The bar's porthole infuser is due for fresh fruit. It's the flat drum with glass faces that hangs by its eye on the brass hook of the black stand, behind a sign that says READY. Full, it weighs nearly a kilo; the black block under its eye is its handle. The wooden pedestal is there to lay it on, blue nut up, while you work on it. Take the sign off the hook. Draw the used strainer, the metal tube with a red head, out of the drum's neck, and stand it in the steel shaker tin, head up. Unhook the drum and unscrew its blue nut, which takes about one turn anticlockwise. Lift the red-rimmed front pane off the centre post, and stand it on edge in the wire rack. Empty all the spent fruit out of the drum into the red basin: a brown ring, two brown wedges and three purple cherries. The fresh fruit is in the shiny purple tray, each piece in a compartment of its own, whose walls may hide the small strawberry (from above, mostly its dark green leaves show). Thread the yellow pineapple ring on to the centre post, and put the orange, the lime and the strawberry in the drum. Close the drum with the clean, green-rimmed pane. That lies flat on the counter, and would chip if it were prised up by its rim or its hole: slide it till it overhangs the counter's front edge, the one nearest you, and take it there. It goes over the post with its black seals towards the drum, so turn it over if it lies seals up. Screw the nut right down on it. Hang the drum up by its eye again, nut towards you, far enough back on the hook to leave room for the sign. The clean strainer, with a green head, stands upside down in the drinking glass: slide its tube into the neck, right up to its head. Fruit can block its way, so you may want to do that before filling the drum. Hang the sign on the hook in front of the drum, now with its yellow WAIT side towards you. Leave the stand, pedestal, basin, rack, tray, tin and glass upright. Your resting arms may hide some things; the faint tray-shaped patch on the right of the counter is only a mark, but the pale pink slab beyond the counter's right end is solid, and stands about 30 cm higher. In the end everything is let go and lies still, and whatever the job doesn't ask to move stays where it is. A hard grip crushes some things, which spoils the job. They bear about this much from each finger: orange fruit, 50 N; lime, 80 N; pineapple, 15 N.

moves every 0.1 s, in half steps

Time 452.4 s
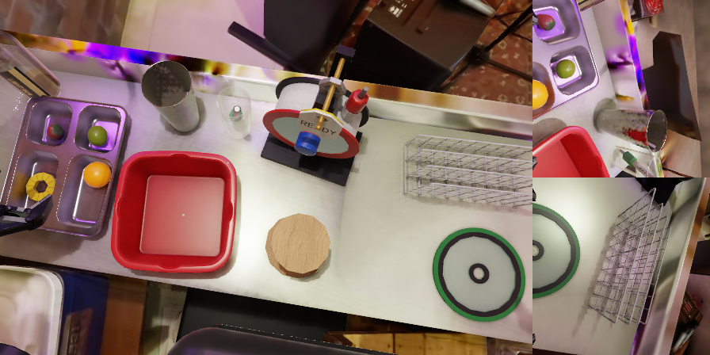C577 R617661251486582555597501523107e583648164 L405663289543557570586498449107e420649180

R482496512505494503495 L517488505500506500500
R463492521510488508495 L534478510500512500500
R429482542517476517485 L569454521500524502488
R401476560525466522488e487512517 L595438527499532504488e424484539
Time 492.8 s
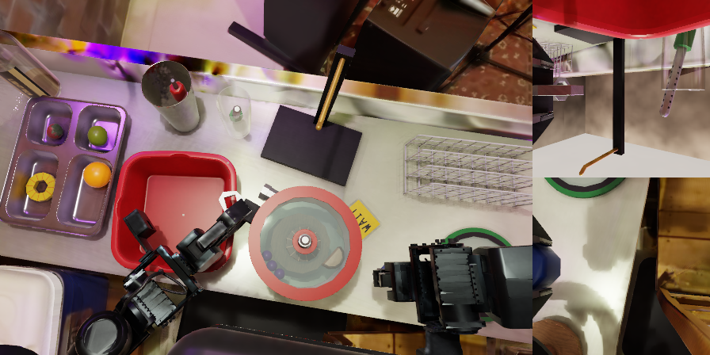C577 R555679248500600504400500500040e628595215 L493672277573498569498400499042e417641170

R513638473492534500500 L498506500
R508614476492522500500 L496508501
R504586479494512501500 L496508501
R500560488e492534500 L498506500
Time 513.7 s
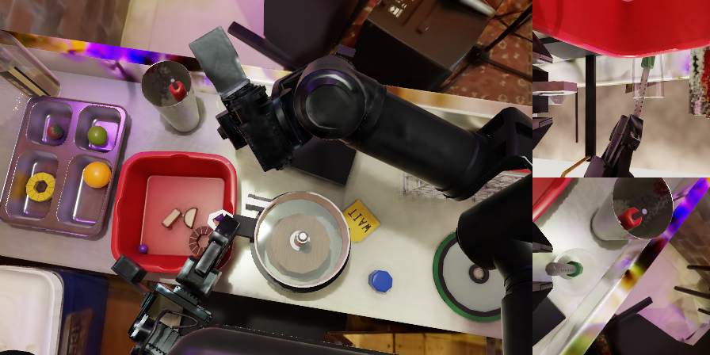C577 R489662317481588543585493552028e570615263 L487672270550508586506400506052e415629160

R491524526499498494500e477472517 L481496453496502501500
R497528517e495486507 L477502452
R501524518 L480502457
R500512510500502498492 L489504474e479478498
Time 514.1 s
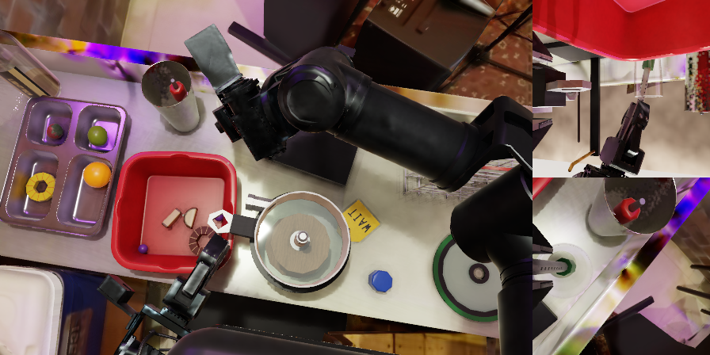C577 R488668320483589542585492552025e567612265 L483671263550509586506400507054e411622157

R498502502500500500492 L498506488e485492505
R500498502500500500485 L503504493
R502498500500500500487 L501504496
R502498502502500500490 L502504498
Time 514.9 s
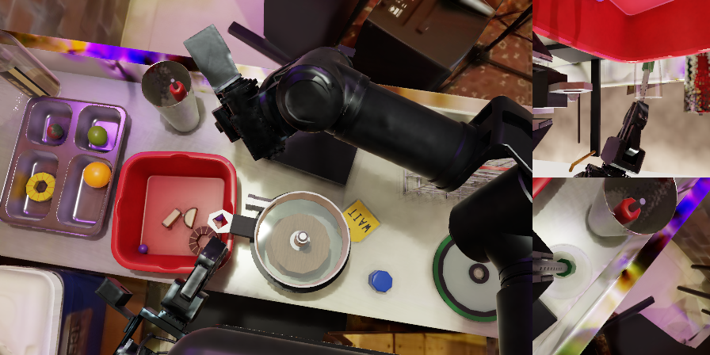C577 R487668320483589542585492552015e567612265 L482671262550509586506400507054e409621157

R500500502 L502504498
R500498500 L502504498
L502504498
L502504498
L502504498
L502502498
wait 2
R501480496
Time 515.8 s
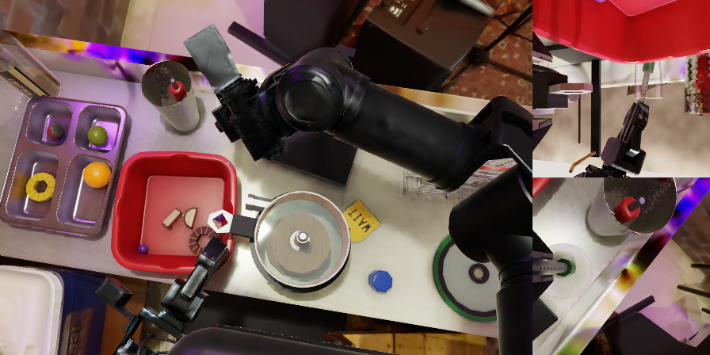C577 R487667320483589542585492552015e567612265 L482671262550509586506400507054e409621158

R502462491
R502440491
R502430491
R504414491509498502490
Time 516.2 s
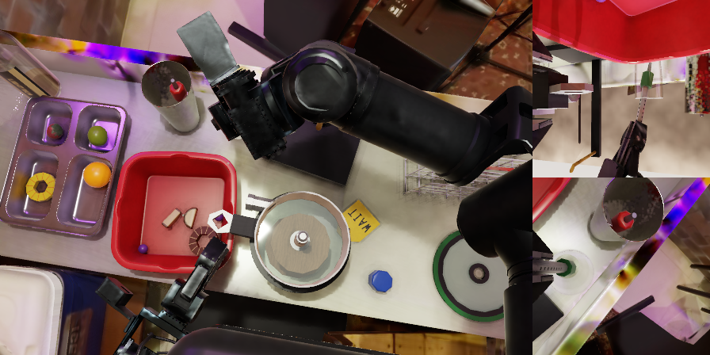C577 R488656317483589543585492552015e569608266 L483671262550509586506400507054e409621158

R506402489515500503490e534444510
R506398487515500503490e538434509
R511396492516498501490
R517420462523480516490 L485488499500510500500e452486523
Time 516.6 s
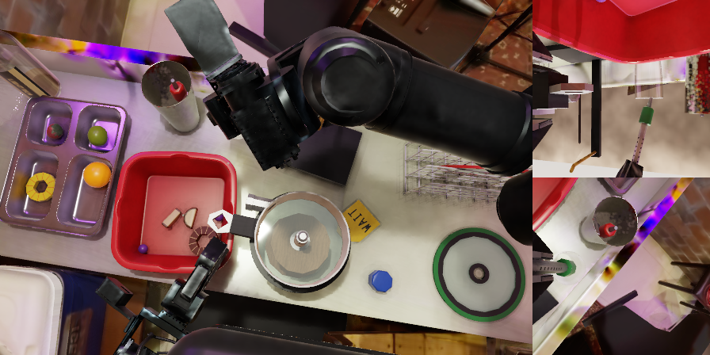C577 R488636313477583551584490553015e577600266 L482671261551509585506400507054e406619160

R521442431530460529490 L471474499500520498500e414468543
R534474402529444533490e638548421 L440444503502542500500
R537486395529440537490e640562392 L417422502504560497500
R534498434518466519490 L447448502507540503500
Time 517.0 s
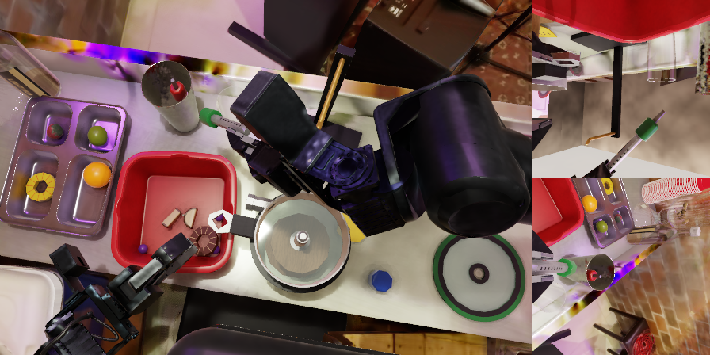C577 R493629295440561551560493579015e601608250 L470660262574507567504400505054e380605179

R528508444511474516490 L457462510507540497500e439438587
R516500434519460525490 L439448520507556484500
R527512417522454528490 L436460557522560477495
R526520412522450530490 L451480573526554467495
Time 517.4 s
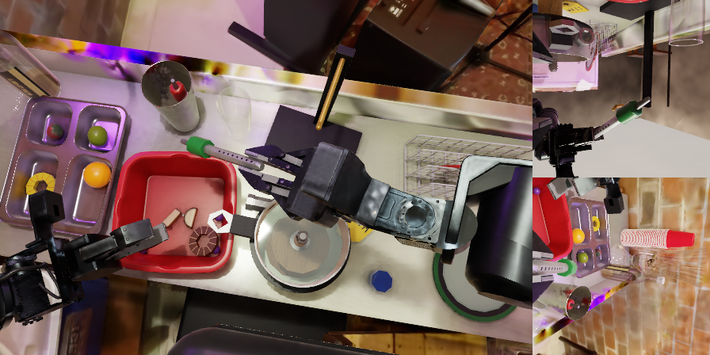C577 R495626282416539537534486593015e616614230 L460651267593486535486401497051e371596207

R525530418517454525490 L470498577524546465492
R521538431510464519490 L485508572520538468495
R512526467504484509490 L501512551516536475494
R509518492 L517512533512534477500e585518645
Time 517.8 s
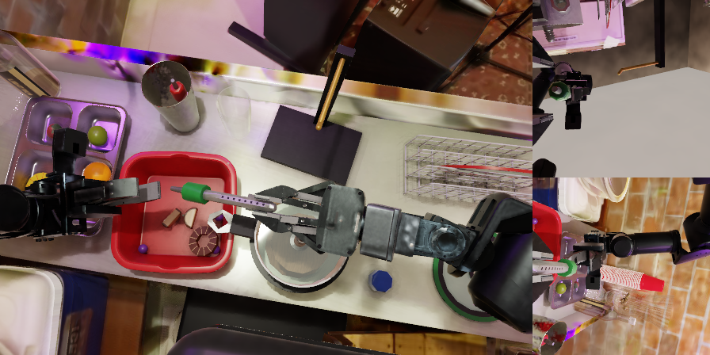C577 R498631271406526521516481597015e623614214 L457649281591459506460409490044e379592254

L527504513506518487500
L532496496
L517494493
L504494499
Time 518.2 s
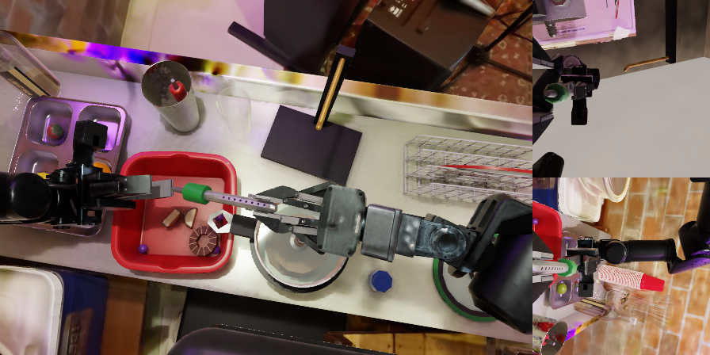C577 R499631271406526521516481597015e623614213 L461649281590456501456411491043e384594261

hold
hold
L516490497489504504500
L531482492477510506500
L542474488469514508500
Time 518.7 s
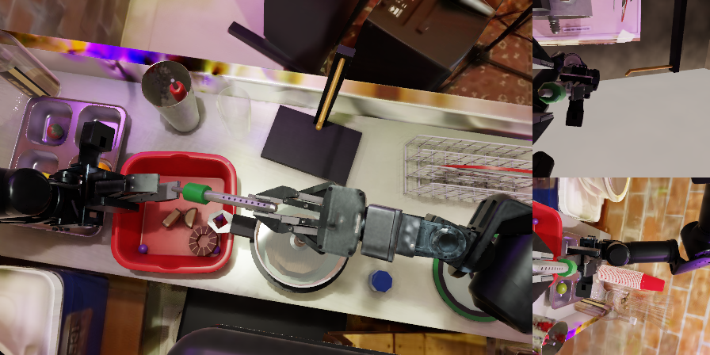C577 R499631271406526521516481597015e623614213 L465647280591460502460409504043e384592261

L550472484465516511500
L548472485481512506495
L542474488498504500495
L535480491e495504493
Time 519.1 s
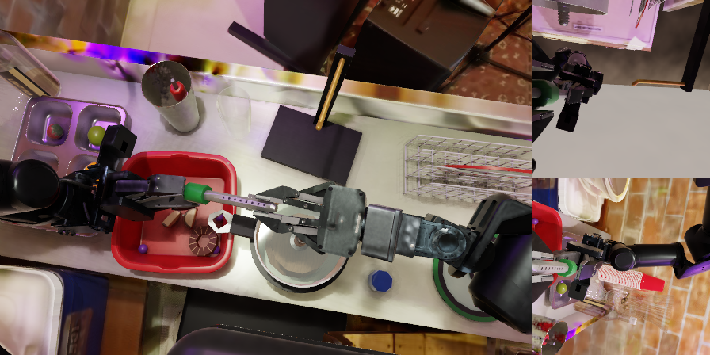C577 R499631271406526521516481597015e623614213 L475642278593464501464408517039e385589262

L531482492e495506495
L517490495500500498492
L506496497500500498492
L502500500500500500484
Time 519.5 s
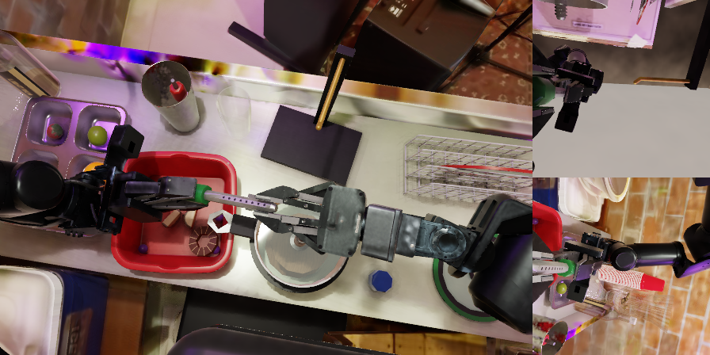C577 R499631271406526521516481597015e623614213 L478641277593463501464408517030e384589261

L502500500500500500484
L502500500500500500484
L502500500500500500484
L502500498500500500492
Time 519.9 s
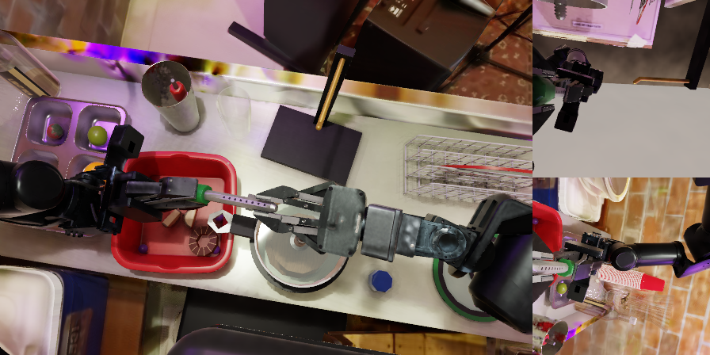C577 R499631271406526521516481597015e623614213 L478641277593463502464408517027e384589261

L502500498500500500492
L500500498500502500492
hold
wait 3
R500500500500500500515
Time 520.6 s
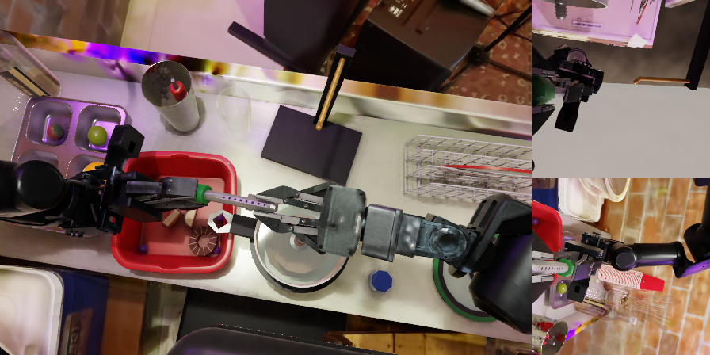C577 R499631271406526521516481597016e623614213 L478641277593463501463408517027e385589262

R500500500500500500515
R500500500500500500512
hold
hold
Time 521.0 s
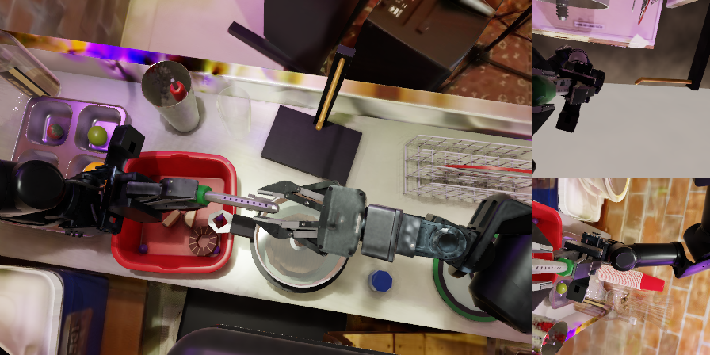C577 R499631271406526521516481597029e623613212 L478641277593463501464408517026e385589262

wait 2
R520494496
R541488492
R562508484494502489500 L489516506499498506490
R571526478488504478500 L476534513498498513490
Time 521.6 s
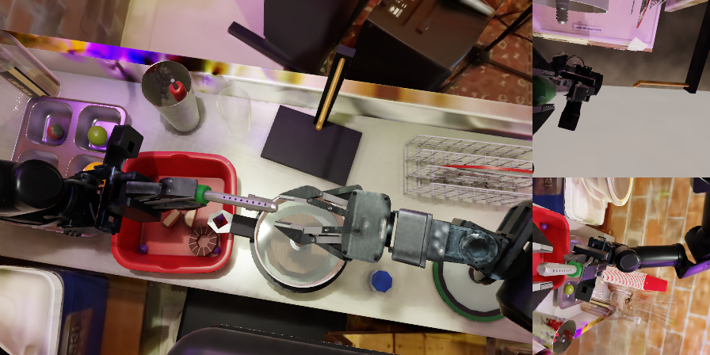C577 R508631269407530520516484597029e627607207 L476643277594466501466407517026e385589262

R570572472478506457505 L459558520497498519490
R565610469468508439505 L450574524499498525490
R541600472471506446500 L446580525499500527490
R521580480480502459500 L446580525497500527490
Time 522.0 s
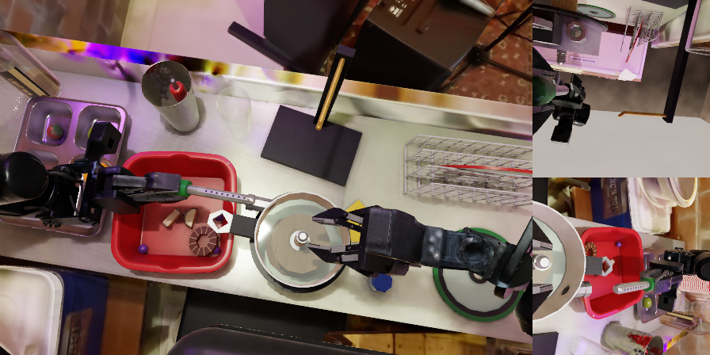C577 R520652263427567515518498598033e627604208 L466657283598482502482403518026e385590263

R490556492490500480500e472556546 L446580525497498527490
R466534504e472558534 L445582523497498527490
R464532501 L464566515498500523490
R469532500 L483550509499500516490e505514503
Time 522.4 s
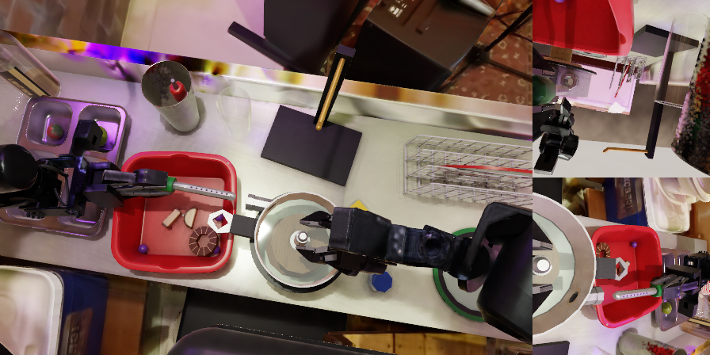C577 R515660264431571514518499598033e623613215 L458672287600500503499402519026e388592265

R482520499498500500492 L508524500500500508490e500512498
R493508497498500500492 L525506493
R500502498498500498484 L519496494
R502502498498500498484 L507498497
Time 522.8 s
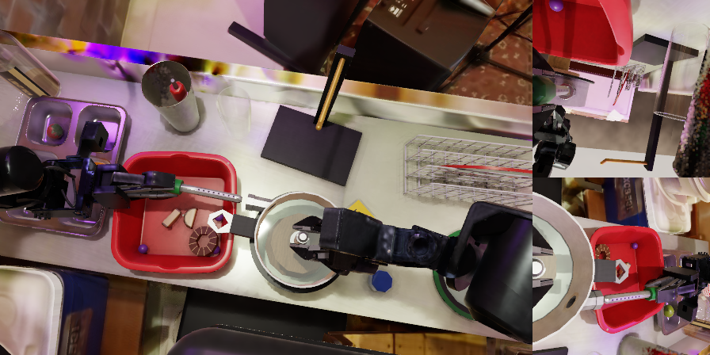C577 R514662263431571513518500598022e621615217 L460674287600502504501402519026e388593265

R500500502500500500486
R500500500500500500487
R500500500500500500492
R500500500500500500492 L506498497
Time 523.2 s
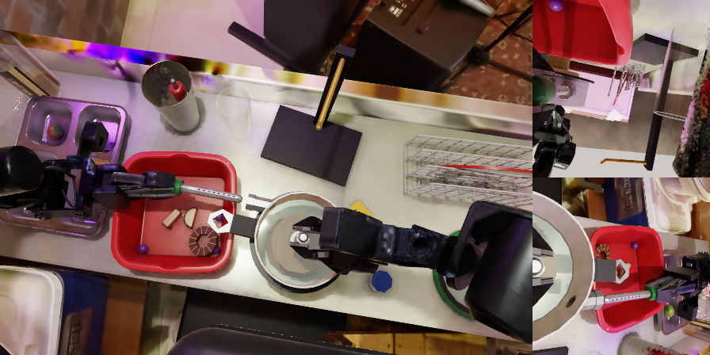C577 R514662263431571513518500598020e621615217 L461674286600502504501402519026e388593265

R500500500500500500492 L511498496500502498490
L515496495
L519496494
L521498494
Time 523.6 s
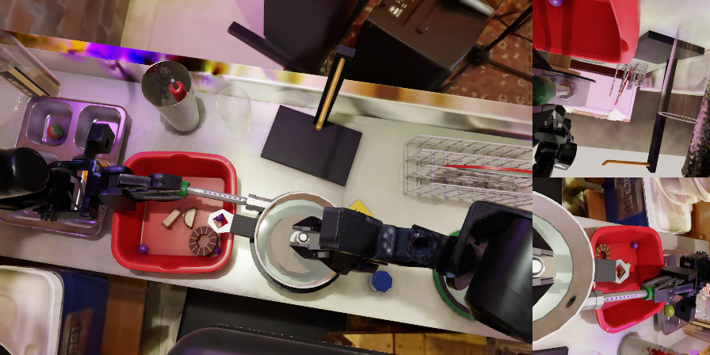C577 R514662263431571513518500598020e621615217 L464673285600502503501402519026e388593266

L522498496
L521498494
L519498494
L511500496
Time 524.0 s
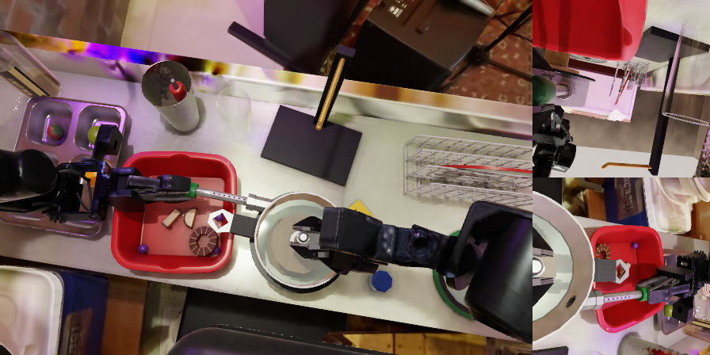C577 R514662263431571513518500598020e621615217 L468673285600501503501402519026e389593266

L504500499
hold
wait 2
L513500495
L525498493
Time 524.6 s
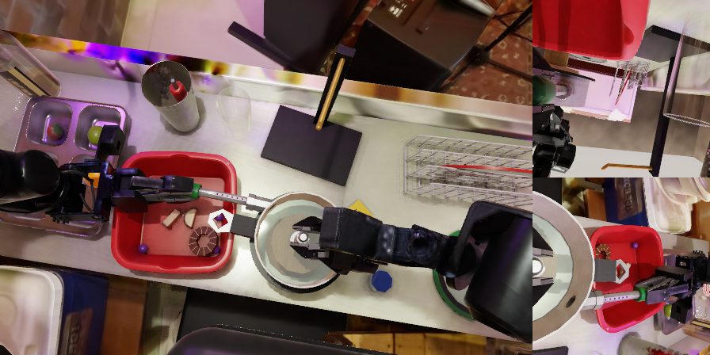C577 R514662263431571513518500598020e621615217 L470673284600501503501402519026e389594267

L535498491
L537498491
L539498491
L539496489
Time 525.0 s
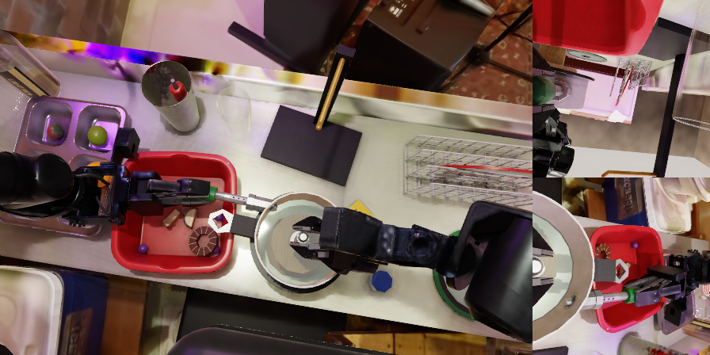C577 R514662263431571513518500598020e621615217 L477673283600502503501402519026e391594268

L539496489500502500490
L537498489
L539498489
L539498489
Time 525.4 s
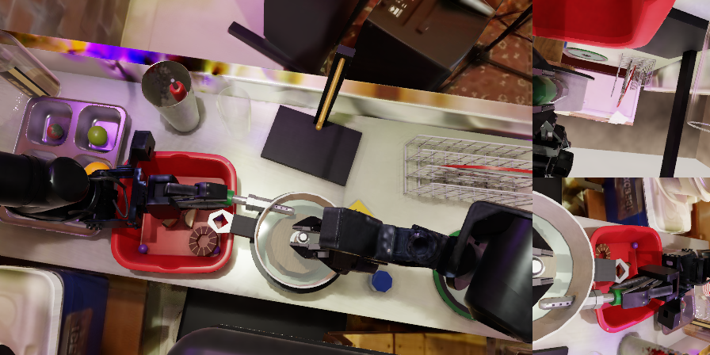C577 R514662263431571513518500598020e621615217 L485673281600502503501402519026e393595270

L535498489
L531498492
L525498493
L521498494
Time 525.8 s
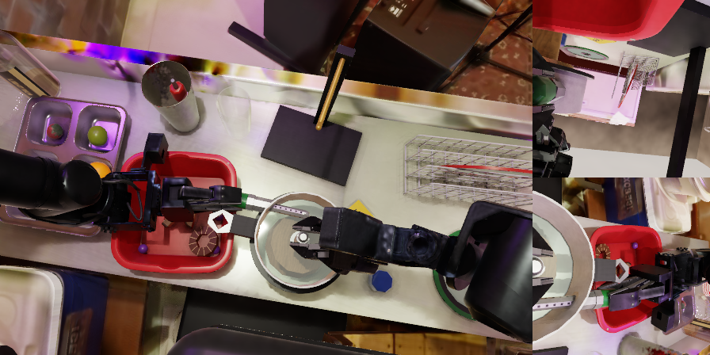C577 R514662263431571513518500598020e621615217 L490672280600502503501402519026e395596272

L511498496
L507498495
L507498495
L507498495
L507498495
L507496495
L505496495
L505498495
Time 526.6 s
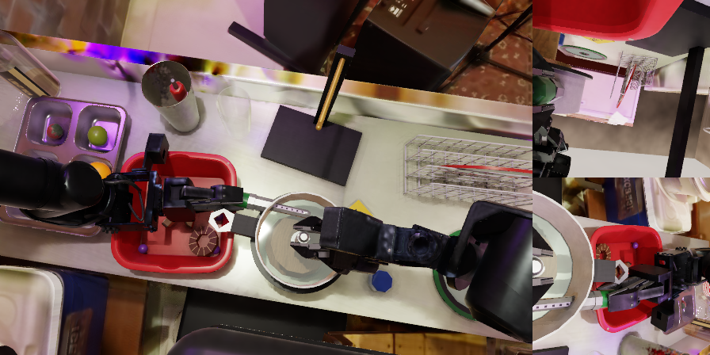C577 R514662263431571513518500598020e621615217 L491673280600502503501402519026e395597272

R500500500500500500514 L507498495498502500514
R500500500500500500512 L507498495498502500511
R500500500500500500508 L503498495500502500508
hold
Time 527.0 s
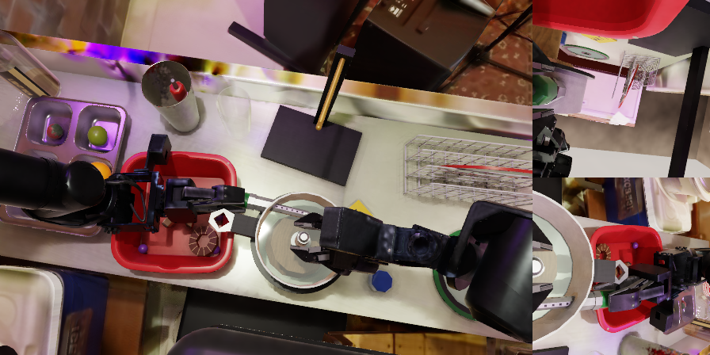C577 R514662263431571513518500598031e622615217 L491672280600502502501402520036e396597272

hold
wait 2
R512486498 L479500506
R526474495 L457502510
R548460497502504502500 L435506521
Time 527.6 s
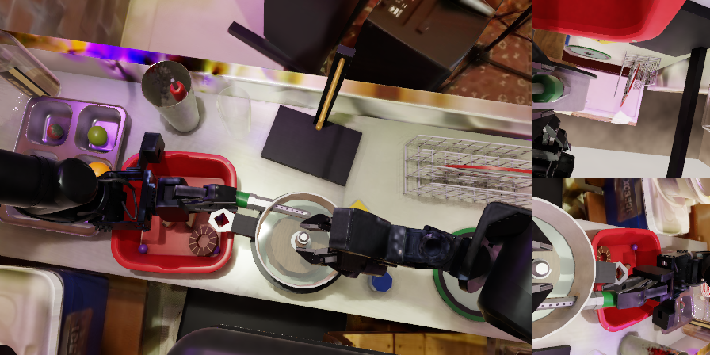C577 R517658262430570512518501598031e624610213 L486672280600501501501402520036e394595270

R562456494502506502500 L425506522500496500500
R593484497505526503500 L425502522509496506500
R614512499507546507500 L428498520519500513500
R632540487501556506492 L445480519546504528507
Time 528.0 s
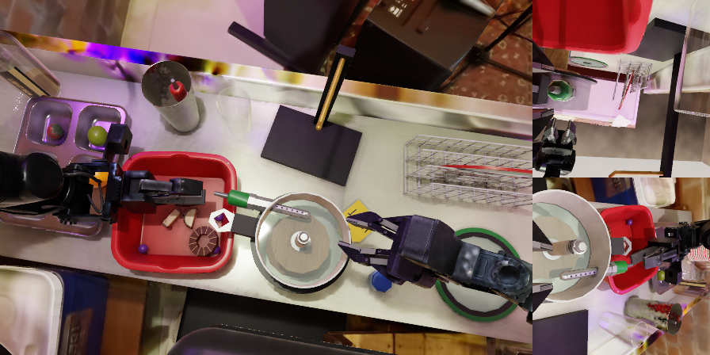C577 R535653264431564533540496592030e630589193 L472673283600510500510401508037e386592262

R635548480500556508492 L456468516571508541507e410460379
R639552480498558509490 L463450521574508537509e409494344
R637550480498558509494 L464448525569508532506
R628552480497556507492e490456490 L448458524562518535509
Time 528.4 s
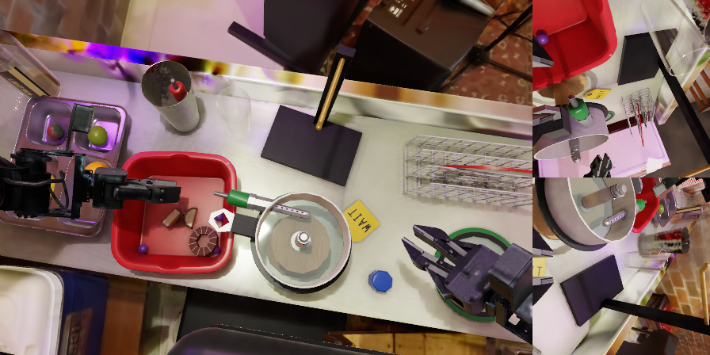C577 R561660263446556562574497567019e628570180 L461669283591541501538417458047e371593234

R624556478497556505495e496480501 L430464530558526536507
R614568468491556504493 L398480532547534542509
R609576465486556501495 L379500519533542547506
R601580464485554499494 L370512515528544550509
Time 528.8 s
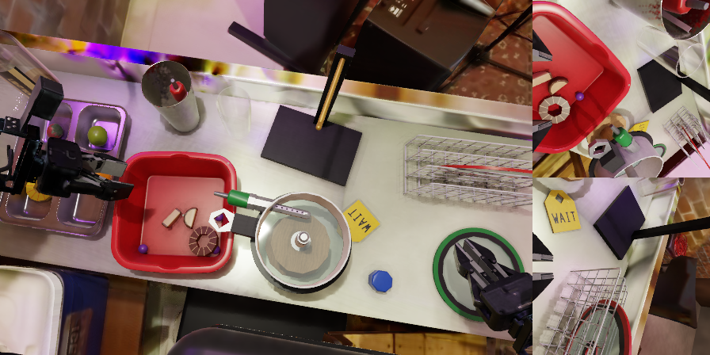C577 R586673259475559577595501531010e628570180 L438667288572569494542450424057e370599222

R595582464484554499500 L369516509526546550506
R589582463484554499500 L369518505524546550509
R587578467483552497500 L370520502522546551506
R562558474487536498495 L368522501522546551509
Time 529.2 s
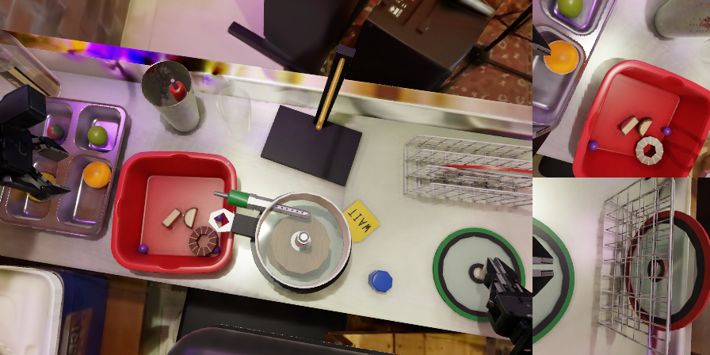C577 R605688253505568573600500493004e629578181 L409671291535593491523482405067e369596218

R538536485494522499495 L367522499522546549506
R519520490496512501500 L377532497518538543507
R503508495 L390542499515530538500
L424566496506516521500
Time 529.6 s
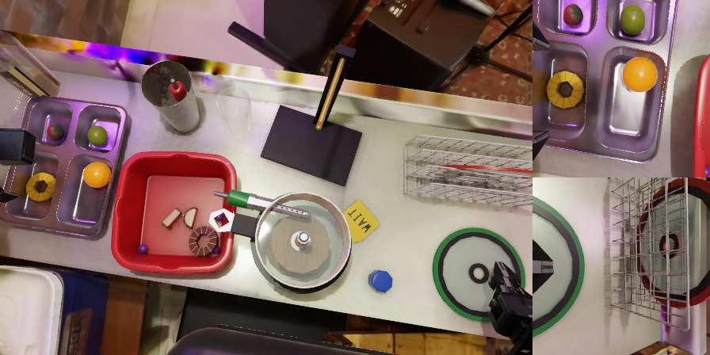C577 R609691251511569571599500485000e630580182 L386678292504600500499500400075e369595213

L452586495501506508500
L470578493e501506524
L480564492
L489532498
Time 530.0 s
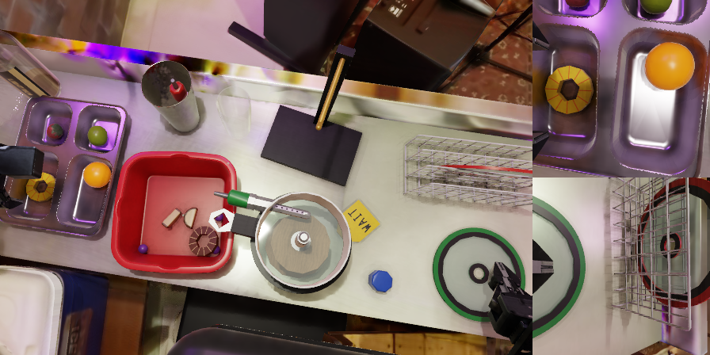C577 R609692251511569571599500485000e630580182 L380692292502600501497501400075e369595217

L495510497
hold
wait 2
L506514501498510502496
L513524502499522506500
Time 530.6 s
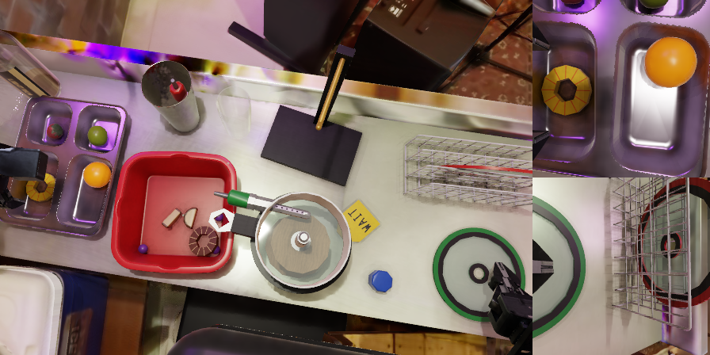C577 R609692251511570571599500485000e630580182 L381694293501600500492501400073e369595219

L512534500499522506495
L507540497498514502500
L501540494498506502500
L497540493
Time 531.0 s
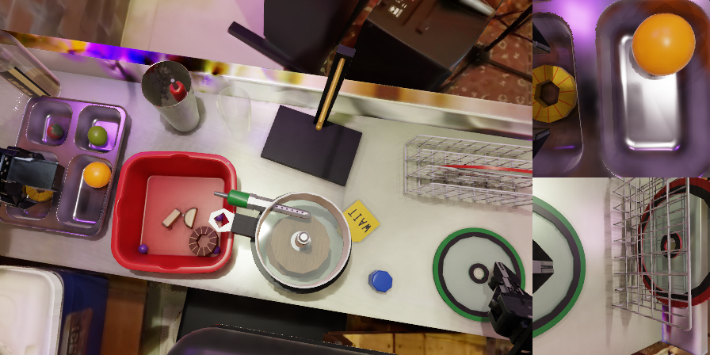C577 R609692251511570571599500485000e630580182 L383701293499600501483501401070e369594225

L497536493
L497532494
L497520496498500500495
L495508495498500500495
